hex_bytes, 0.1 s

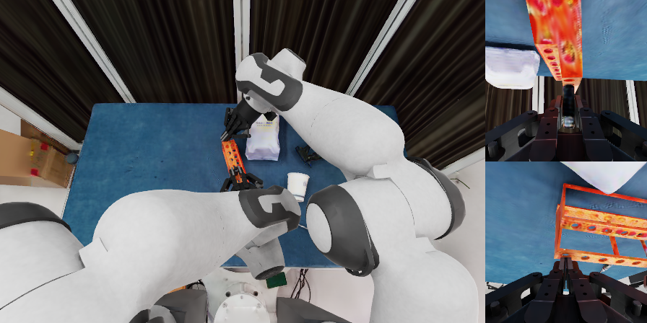R -51 769 411, -59 73 -34, 49 0 -87, 1. L -16 761 281, -24 43 87, -97 -1 -26, 14. Camera 879, 0 92 39, 100 0 0

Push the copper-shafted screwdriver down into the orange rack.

800800800800800800FFA7F98008047FF7F37FAFF5
